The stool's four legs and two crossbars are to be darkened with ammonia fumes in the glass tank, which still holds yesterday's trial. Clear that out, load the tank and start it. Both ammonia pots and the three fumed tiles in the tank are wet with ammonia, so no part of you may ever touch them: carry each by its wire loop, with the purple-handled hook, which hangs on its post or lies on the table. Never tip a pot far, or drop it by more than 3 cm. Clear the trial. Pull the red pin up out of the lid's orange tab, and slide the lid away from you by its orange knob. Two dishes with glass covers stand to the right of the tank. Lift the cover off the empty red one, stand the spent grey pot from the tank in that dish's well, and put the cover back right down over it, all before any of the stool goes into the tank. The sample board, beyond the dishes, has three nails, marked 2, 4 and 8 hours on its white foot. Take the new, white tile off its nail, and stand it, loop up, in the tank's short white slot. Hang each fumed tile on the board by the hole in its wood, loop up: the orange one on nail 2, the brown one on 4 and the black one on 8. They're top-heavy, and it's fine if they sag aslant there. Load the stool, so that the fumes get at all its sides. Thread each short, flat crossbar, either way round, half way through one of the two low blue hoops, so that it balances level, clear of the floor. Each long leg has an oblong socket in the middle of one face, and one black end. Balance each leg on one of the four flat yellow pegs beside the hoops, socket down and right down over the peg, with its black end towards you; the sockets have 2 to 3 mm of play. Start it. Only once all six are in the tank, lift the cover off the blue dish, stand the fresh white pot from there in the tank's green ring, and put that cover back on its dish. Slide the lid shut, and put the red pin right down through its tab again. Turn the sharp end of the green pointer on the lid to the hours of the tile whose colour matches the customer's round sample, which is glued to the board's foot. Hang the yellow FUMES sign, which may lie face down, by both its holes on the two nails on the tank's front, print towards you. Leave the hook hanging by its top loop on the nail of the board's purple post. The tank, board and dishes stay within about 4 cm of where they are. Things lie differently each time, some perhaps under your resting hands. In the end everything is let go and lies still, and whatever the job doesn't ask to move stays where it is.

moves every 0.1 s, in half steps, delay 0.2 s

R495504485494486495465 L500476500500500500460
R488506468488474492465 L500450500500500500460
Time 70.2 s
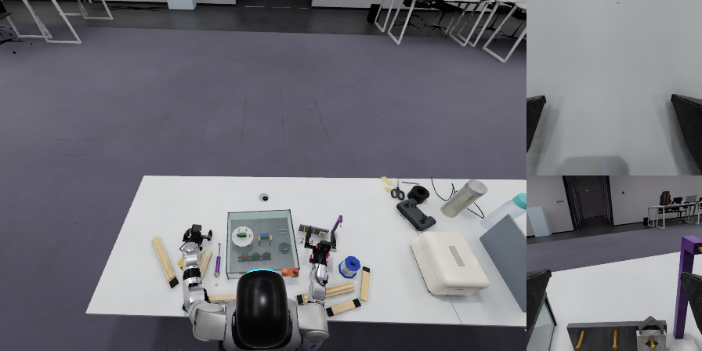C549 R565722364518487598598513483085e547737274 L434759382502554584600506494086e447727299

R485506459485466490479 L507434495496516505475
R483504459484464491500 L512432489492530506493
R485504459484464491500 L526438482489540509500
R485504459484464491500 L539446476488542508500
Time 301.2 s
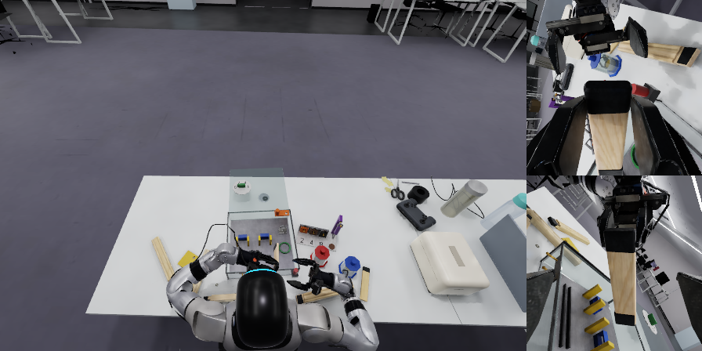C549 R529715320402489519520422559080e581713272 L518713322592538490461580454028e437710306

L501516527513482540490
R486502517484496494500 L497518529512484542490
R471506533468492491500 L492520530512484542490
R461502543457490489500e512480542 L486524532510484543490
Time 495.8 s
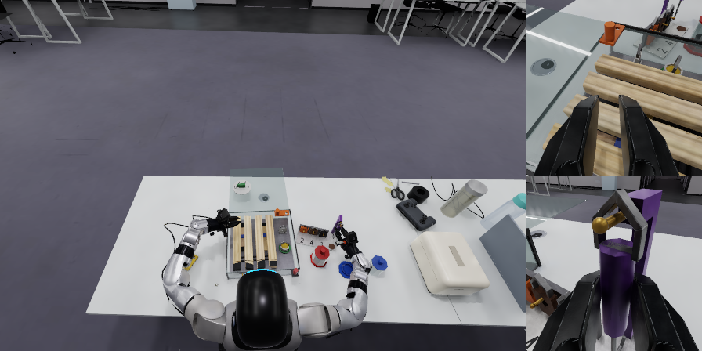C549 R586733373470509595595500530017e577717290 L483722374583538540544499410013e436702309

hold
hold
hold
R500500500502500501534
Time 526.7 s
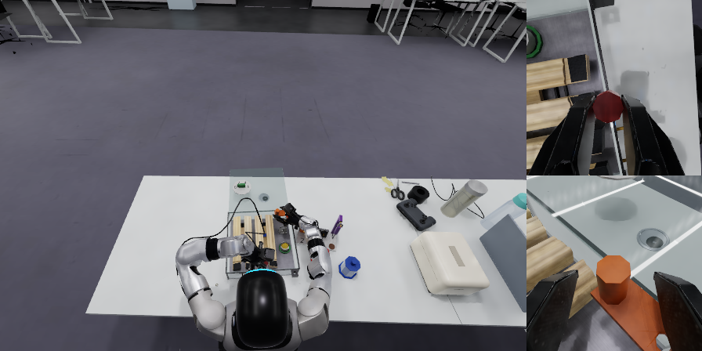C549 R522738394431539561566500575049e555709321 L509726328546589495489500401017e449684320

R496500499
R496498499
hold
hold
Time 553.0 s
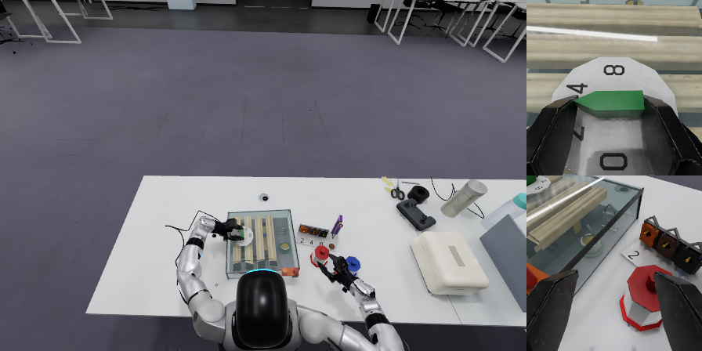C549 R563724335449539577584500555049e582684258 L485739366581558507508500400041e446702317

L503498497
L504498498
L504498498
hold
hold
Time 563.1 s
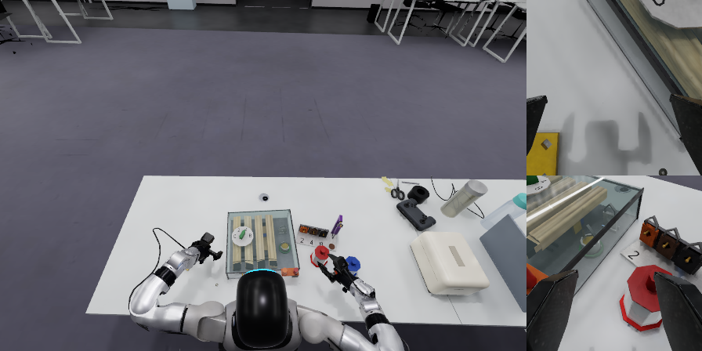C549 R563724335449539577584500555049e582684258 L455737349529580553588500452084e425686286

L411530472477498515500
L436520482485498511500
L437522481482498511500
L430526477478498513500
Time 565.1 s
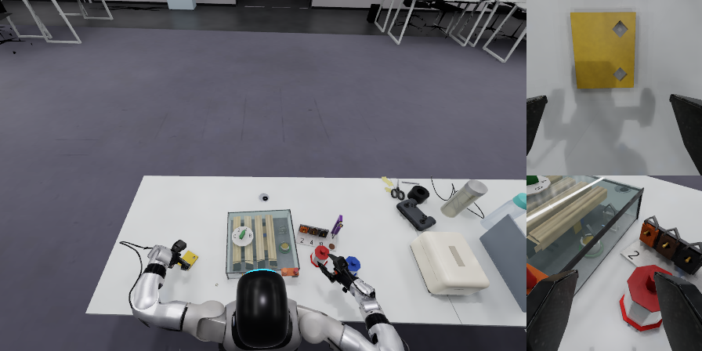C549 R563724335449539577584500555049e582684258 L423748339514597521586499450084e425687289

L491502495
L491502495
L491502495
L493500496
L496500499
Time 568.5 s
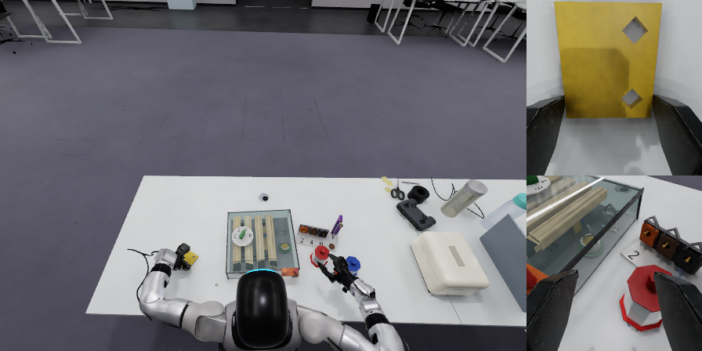C549 R563724335449539577584500555049e582684259 L422761341512597520587500451058e426694293

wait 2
R482496503508488494479 L500480500
R462494507518476489479 L501460498
R451494511524466484489 L503446500
R450496512524466484500 L506444502
R451498514524468484500 L522440505500508484490
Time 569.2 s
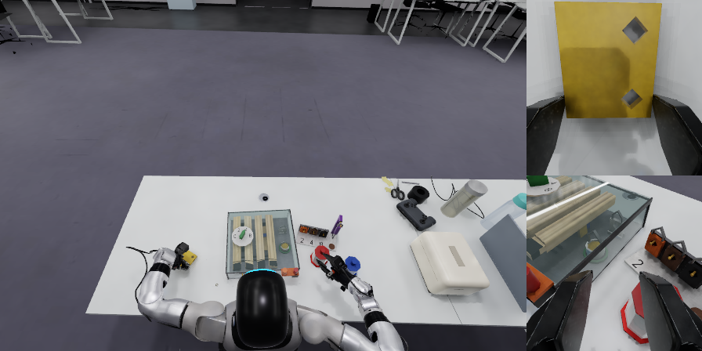C549 R559723336444536574578493562030e583685260 L422757340511597520587501451058e426692292

R452498517524468484500 L535438509501514472490
R456500515523472483500 L549442510500518469490
R461500512520476483500 L555446510501514472490
R469502508515480486500 L554454507501512477490
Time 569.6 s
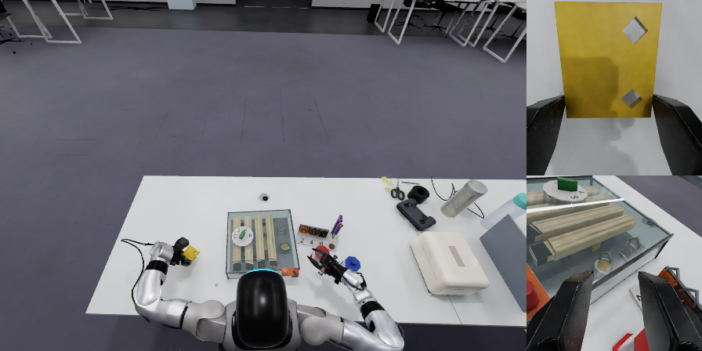C549 R550722339432531567562475574029e585687267 L427747341523595519584490446058e425688292

R471500509515480486500 L564458508498512477490
R470502511516480487500 L576458510500514476490
R468502510517482486500 L576460510501512474490
R469506505514482483500 L580466508499512473490
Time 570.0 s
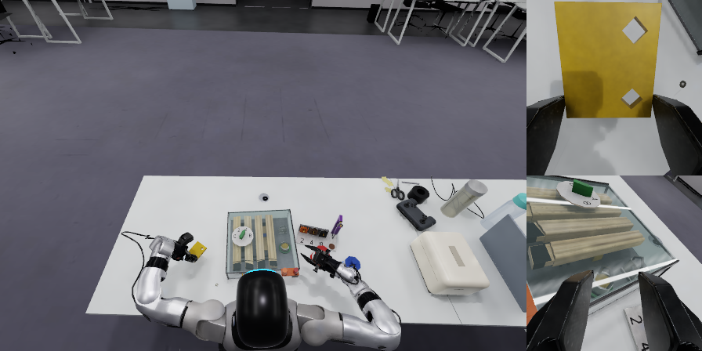C549 R543721342426530561548461578029e586687274 L437739342538591516577478440058e426687293

R471506504513482482500 L586468507501514472490
R469504505513482482500e501520517 L583470508501514474490
R469506502514480480500e501522514 L583474505501514472490
R467506501515480479500 L588478504501514472490
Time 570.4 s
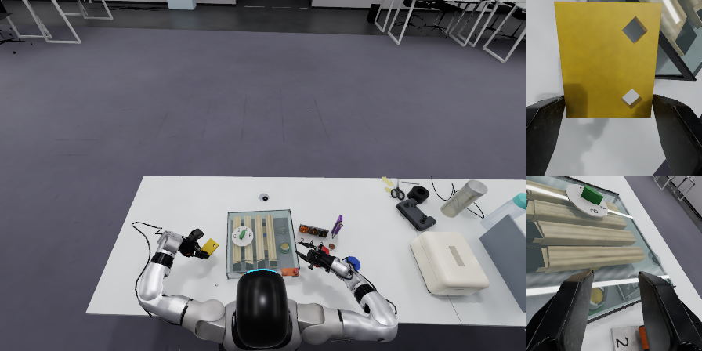C549 R538720344422530555535448578029e586688278 L450734343552585511569466436058e427687296

R470506501514482480500 L580480502502514473490
R469504500513482479500 L579486499501514472490
R467504498514480478500 L582490496499514470490e510534519
R470502498513484479500 L572492499501512474490e508532518
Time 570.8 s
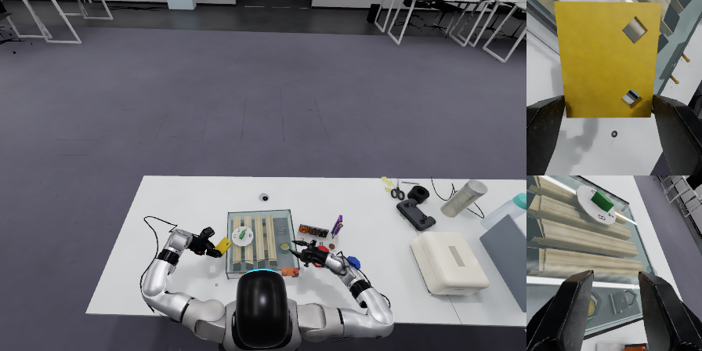C549 R532720345420533549520437575029e586692281 L464732344565576506558456431058e428689299

R470504495514482478500 L572488499502512473490
R467502496516480475500 L577486500505514470490
R474500496514484480500 L569488496502514473490
R474502494511484478500 L569482499502514473490
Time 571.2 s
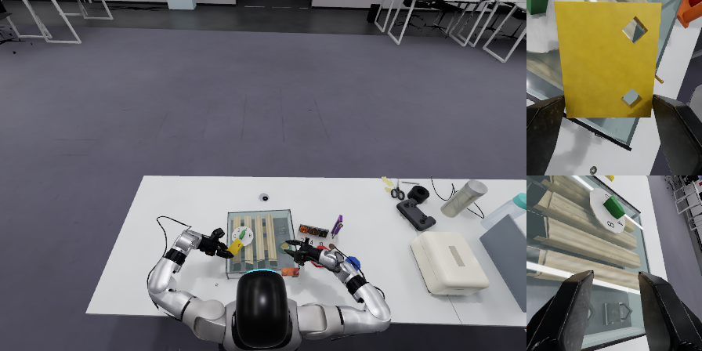C549 R526719345419539543503429570029e586693285 L476732343576565499545447428058e430695302

R470500492514482475500 L577478500502514470490
R471498494513484479500 L562480501502512473490
R471502491512484476500 L531484503503504484490
R467500490515480470500 L513488503502502491490
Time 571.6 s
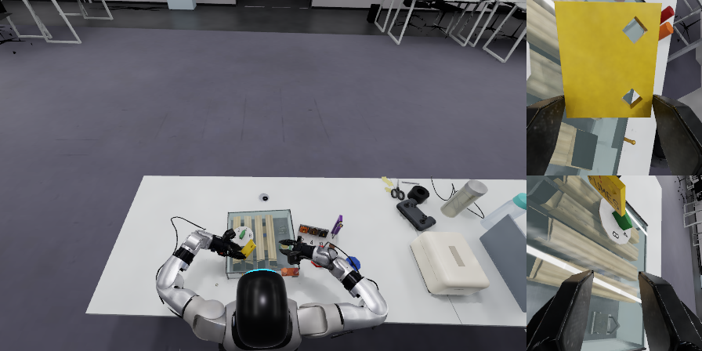C549 R521719344420546538486424563029e585694289 L489731341585552491529440425058e433699306

R461496487519476466500 L509488502502502494490
R464502487516476463500 L507490501
R466502487516476463500 L507490501
R465502489513476464500 L507490501
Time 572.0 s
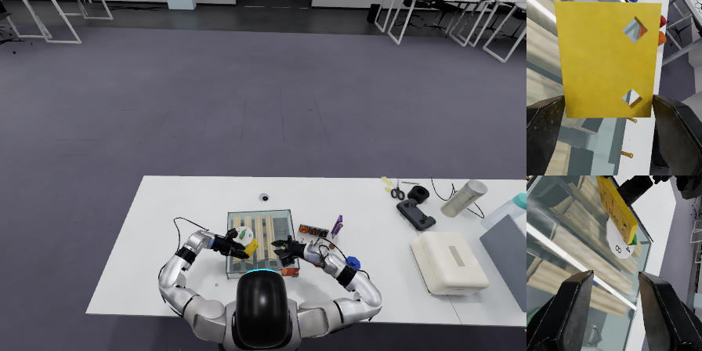C549 R514718342424556532465422553029e583696295 L491731342587549491527439425058e434701307

R480504493508486475500 L506490500
R484504497507488477500 L504492501
R486502498510488477500 L503494500
R477494499511486478500 L503496500
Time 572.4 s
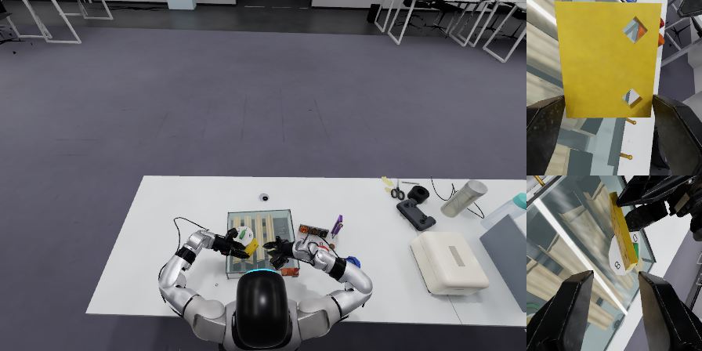C549 R508717340431567526445427541029e579696304 L491730342587548491526440425058e434701307

R490500502507494485500
R492498503506494487500
R492496503506492487500
R486492504507490485500
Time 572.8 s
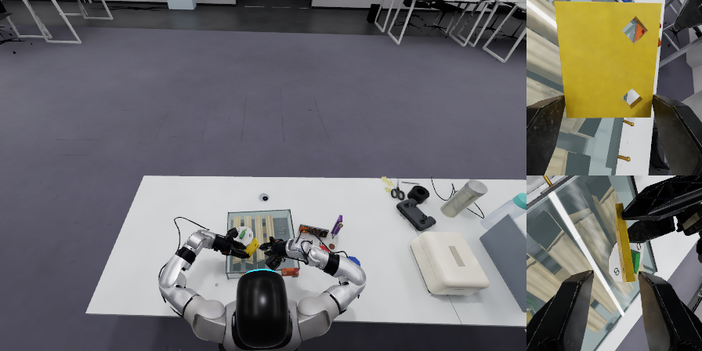C549 R505717339436573523435432534029e576695310 L492730342588547491525440424058e434701307

R488494505507492485500
R486494507507492485500
R492494506506496490500
R496496507504498495500
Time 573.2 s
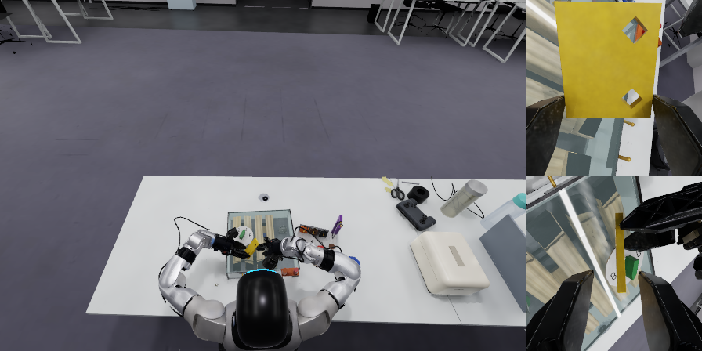C549 R502717338441578521427437527029e572694313 L492730342587548491525440424058e434700307

R500494506
R499492507
R500492506
R500494506
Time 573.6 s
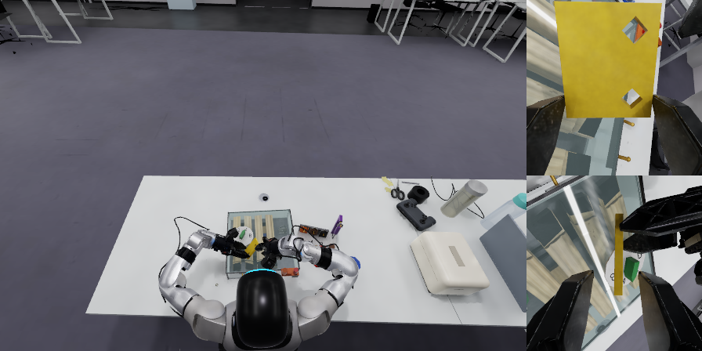C549 R502717338443579520425439526029e571694315 L492730342587548491525440424058e434700307

R499494504
R499494504
R500496503
hold
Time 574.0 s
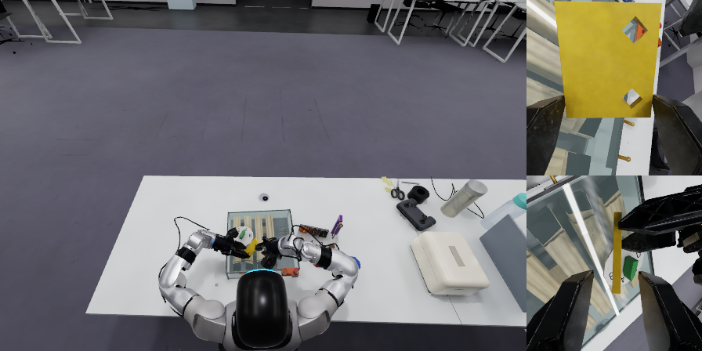C549 R502717339443579521425439525029e571694315 L492730342587548491525440424058e434700307

hold
R490514505
R481526510503502500500
R484526510
R488526508
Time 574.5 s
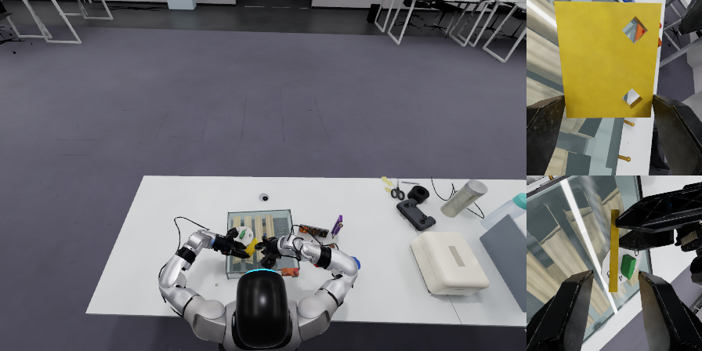C549 R501717339443579522425439524029e570694316 L492730342587548491525440424058e434700307

R488526508
R486526507
R489522507
R493514502
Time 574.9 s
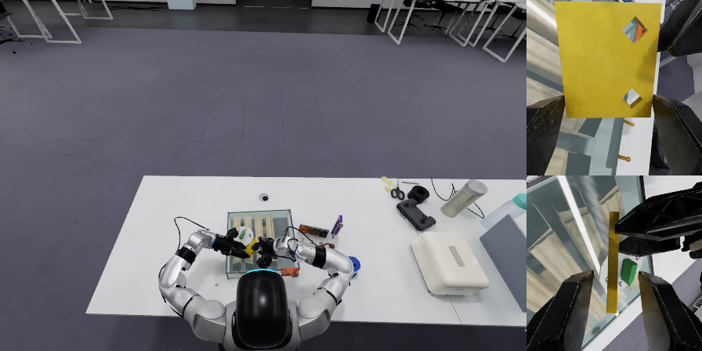C549 R498721341443579523425439524029e568696317 L492730342587548491525440424058e434700307

R492514501
R492514501
R489516501
R490516502
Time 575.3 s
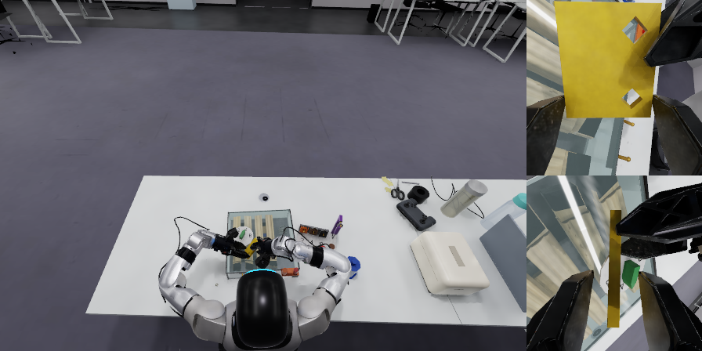C549 R497723342443579524425439524029e567697318 L492730342587548491525440424058e434700307

R493512499
R496508499
R497504497
R497504497
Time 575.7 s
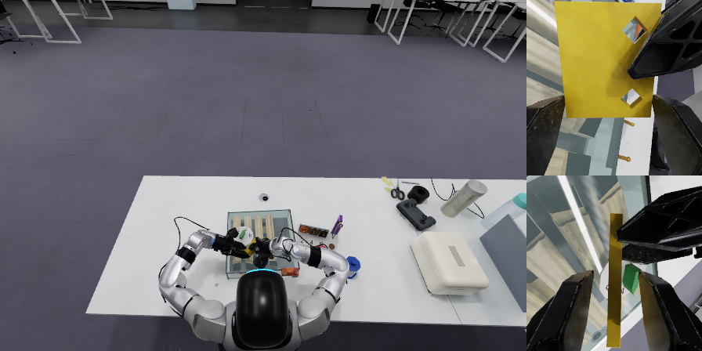C549 R495725343444579524425439525029e566698319 L492730342587548491525440424058e434700307

R498502496
R498502496
hold
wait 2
R500500500500500500471
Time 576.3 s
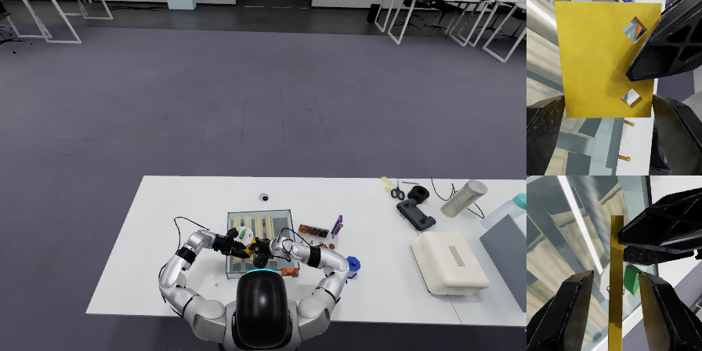C549 R495726343443579523425439525029e565699319 L492730342587548491525440424058e434700307

R500500500500500500471
R500500500500500500486
R500500500498500499494
R500500500498500499494
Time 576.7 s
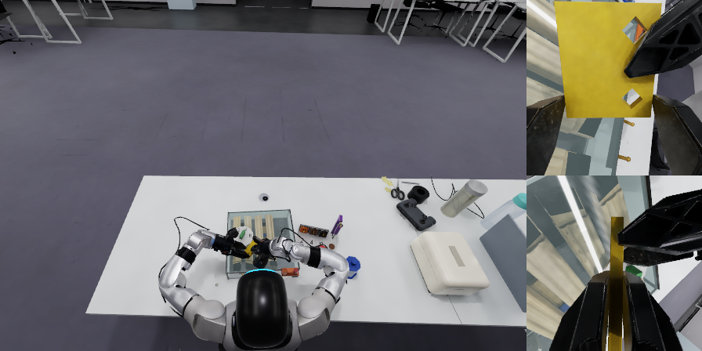C549 R495726342443579523425439525007e565699319 L492730342587548491525440424058e434700307

R500500500500502500494
hold
hold
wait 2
L499500502500498500522
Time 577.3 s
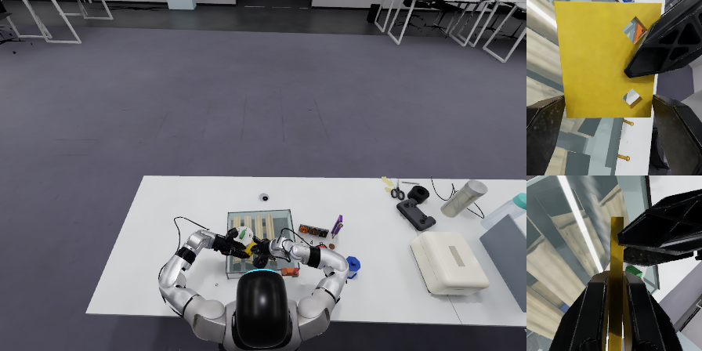C549 R495726342443579523425439525007e565699319 L491730342587548491525440424058e434700307

L499500502500498500522
L500500500500500500518
hold
hold
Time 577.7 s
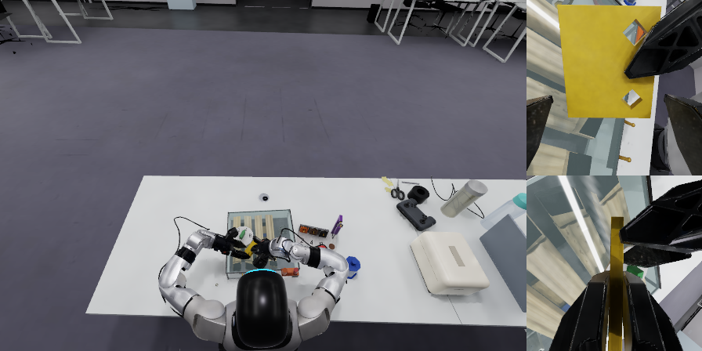C549 R495726343444579524425439526007e565699319 L492730342587548492526440424077e434700307

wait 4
L482492500
L469484502
L461482506
L476488506
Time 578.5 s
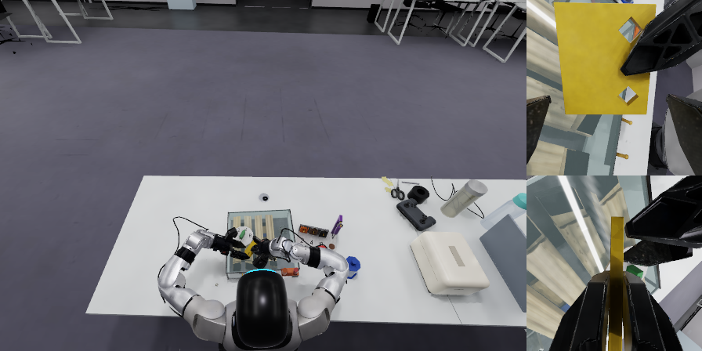C549 R495726343444579524425439526007e565699319 L490729342588547491525440424079e434700306

L479492506
L480490504
L478490505
L480492504
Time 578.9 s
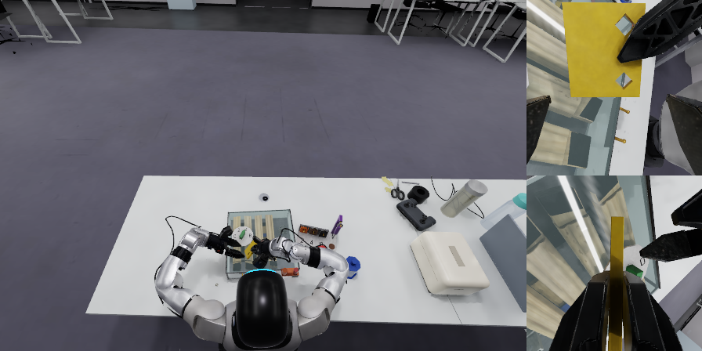C549 R495726343444579524425439526007e565699319 L486726342588547490524440424079e432698306

L482492506
L482492506
L482492506
L486494504
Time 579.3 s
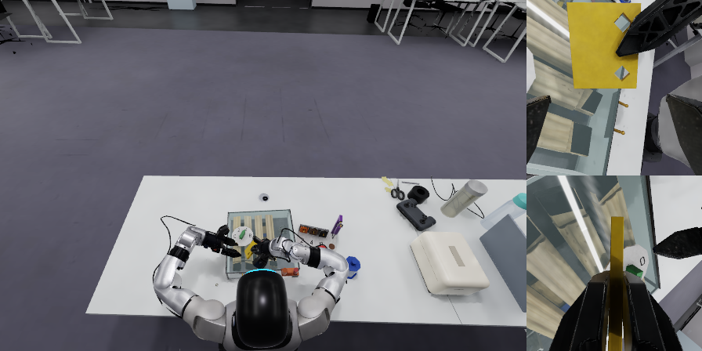C549 R495726343444579524425439526007e565699319 L483724342588547490524440424079e432696305

L490498505
L495500503
L496500505
L497500503
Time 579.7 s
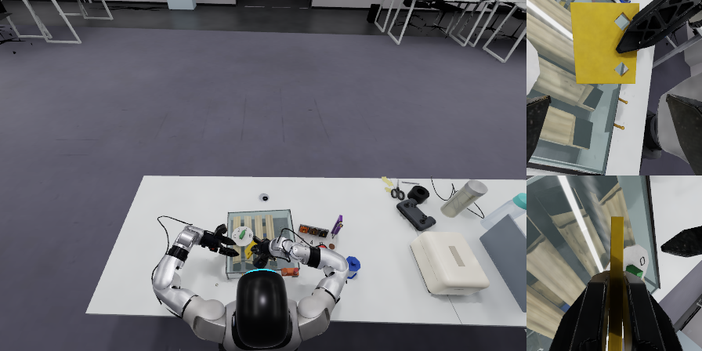C549 R495726343444579524425439526007e565699319 L481724342588547490524440424079e432695305

L496500505
hold
hold
hold
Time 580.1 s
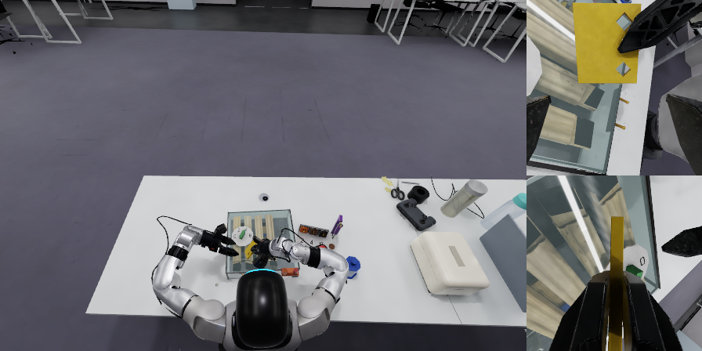C549 R495726343444579524425439526007e565699319 L481724343587548491525440424079e432695305

hold
R511498481487502500494 L473510501503488500500
R523494464474504499494 L443520502506476502500
R525492458469504500494 L439520503507474501500
R532484451470506498494 L452512504508478499500
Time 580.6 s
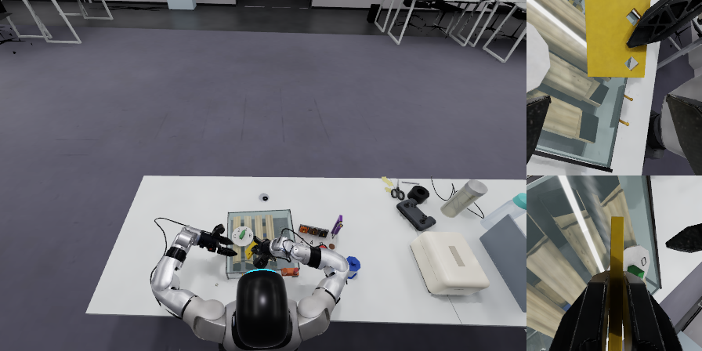C549 R496726341444580522425440528007e566698318 L477726343587549496530440425079e431695303

R542478444470508498494 L449514504508476499500
R550474435470508498494 L442516503508472499500
R533482452477504499494 L462508504507482498500
R532480451477504499494 L462506507507482498500
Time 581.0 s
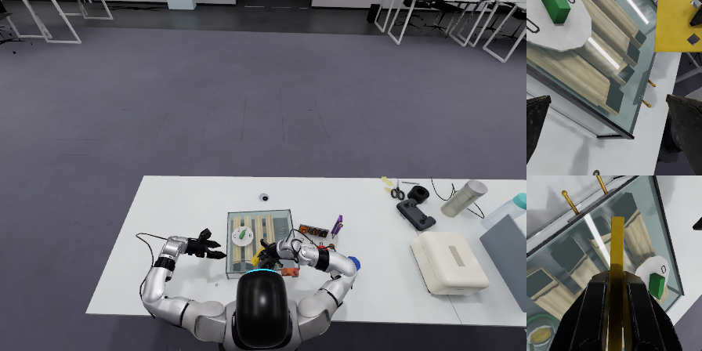C549 R503723333446583510426447542007e571696315 L466730343585551511543444429079e427695295

R538478446476508498494 L449514507507476501500
R549474437471512497494 L435522505507470501500
R529482454479508497494 L458510506506480500500
R521488457477510499494e519470469 L453508509508478499500
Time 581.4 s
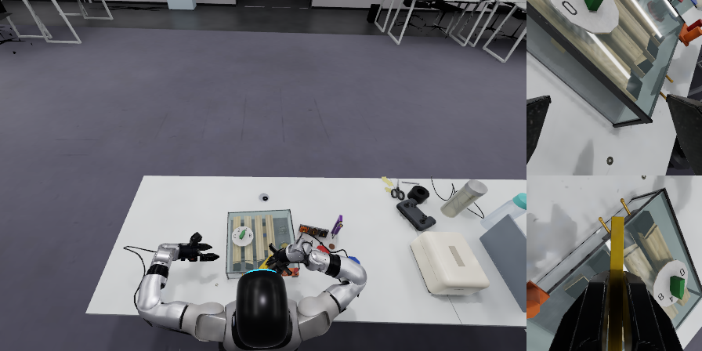C549 R510718324447585502428454552007e576693309 L458733343583551523552447433079e425695290

R522492456473516498494e517466465 L437516506509472502500
R522494456471518497494 L432520505507472504500
R503504460469522500494 L461508506507482501500
R489516467467530498494 L483500504503492500500
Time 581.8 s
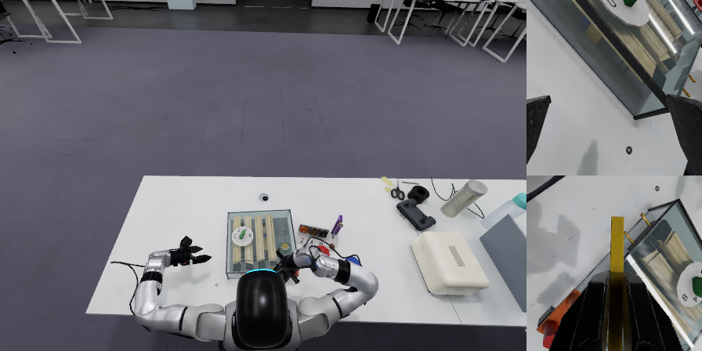C549 R515716317449586496432462562007e580687303 L448736344578551537562450439079e424695286

R473532479466536497494 L494500500
R462546489464538496494 L494500500
R456558502467540496494 L494502498
R454564511471540494494 L497502497
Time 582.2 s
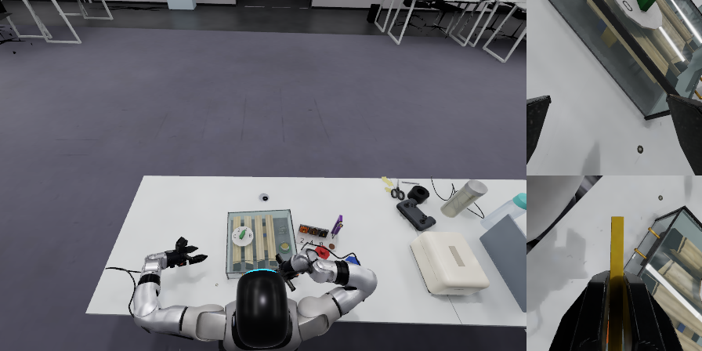C549 R511717312446584491443472577007e578687306 L445737345576550541565451441079e424695285

R472550511480530493494
R472548518481532494494e459522533
R461552522481534497494e454528529
R461548512481526497494
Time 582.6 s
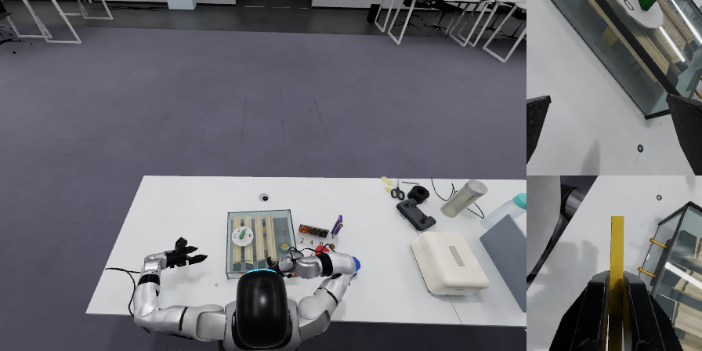C549 R503726313444582490459483589007e568693318 L445737345576551541565451442079e424695285

R466548515483530496494
R467546517481534497494
R474540512483528499494
R487532512486526498494e493508502
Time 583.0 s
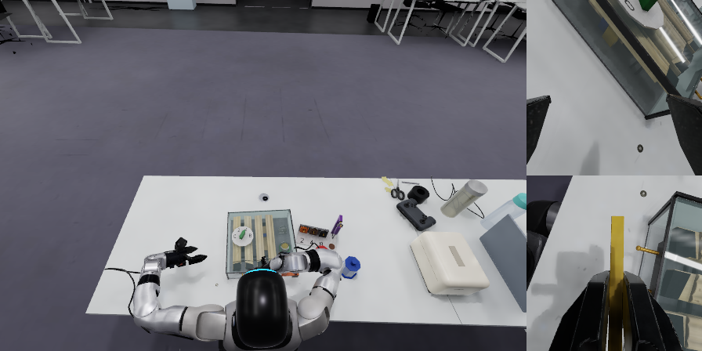C549 R494733316441580493475491597007e561699321 L445737345575551542565451442079e424695285

R489526507487526500494e500500500
R491528498489516501494
R495530493492506501494
R500528497
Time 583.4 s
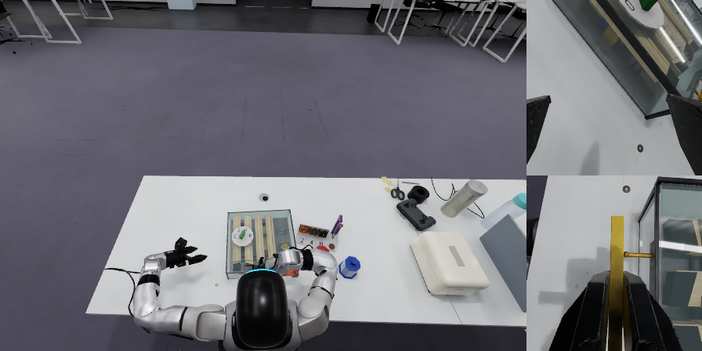C549 R491738319440580497492498600007e558703322 L445737345575551542565451442079e424695285

R500518497
R500516497
R501518496
R500520497
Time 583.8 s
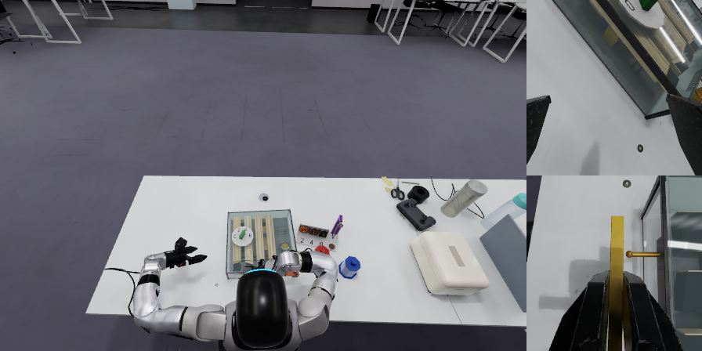C549 R491742319439579497495500600007e558705321 L445737345575551542565451442079e424695285

R500520497
R500520497
R501514496
R501508496
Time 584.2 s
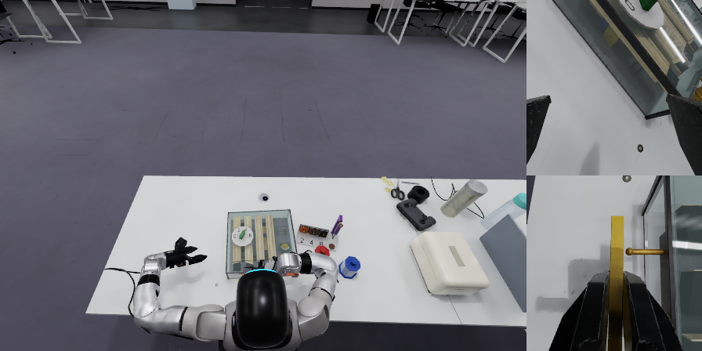C549 R491745319439579497495500600007e559707320 L445737345575551542565451442079e424695285

R502504494
R502504494
R502504494
R500502494
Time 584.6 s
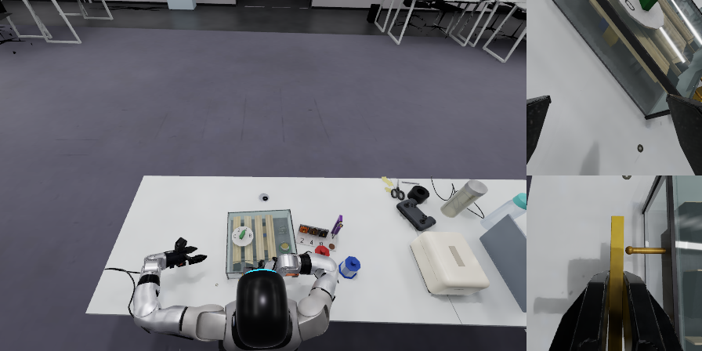C549 R491746319439579497495499600007e559707320 L445737345575551542565451442079e424695285

R500502497
hold
hold
hold
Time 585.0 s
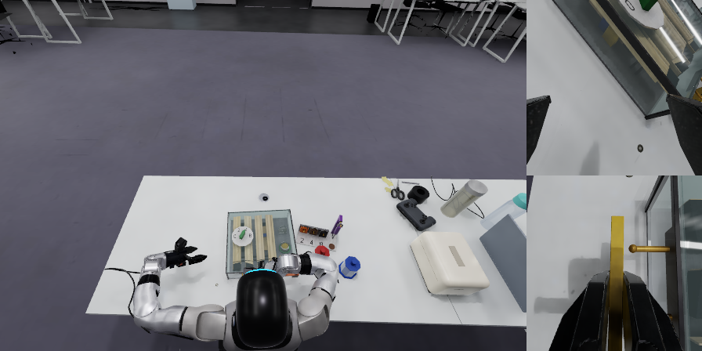C549 R491746319440580496494500600007e559707320 L445737345575551542565451442079e424695285

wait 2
R500498503
R502498504
R500498506
R501498508
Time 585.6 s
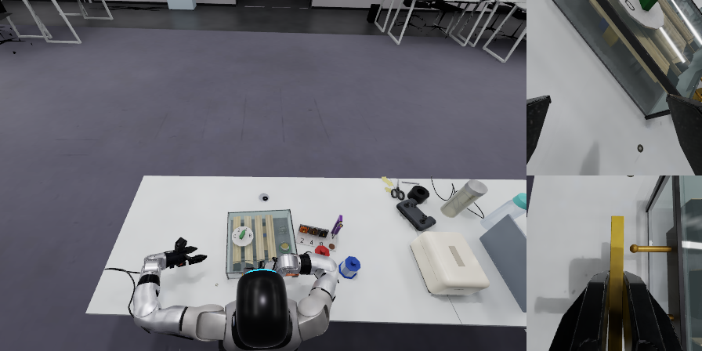C549 R491746319440580496494501600007e559707320 L445737345575551542565451442079e424695285

R501498511
R500498513
R500500513
R500500513
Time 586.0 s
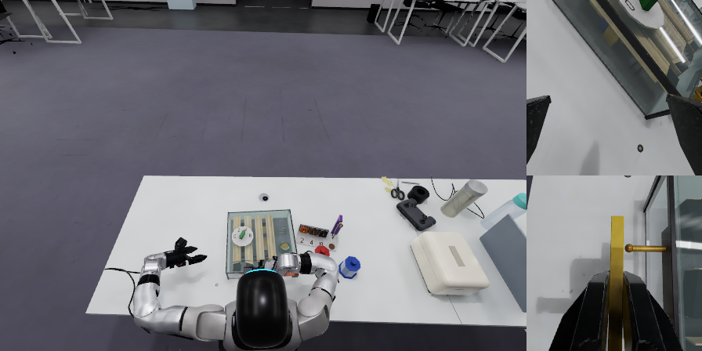C549 R491746320440580495494501600007e559707320 L445737345575551542565451442079e424695285

R498498514
R500498516
R500498516
R499504510
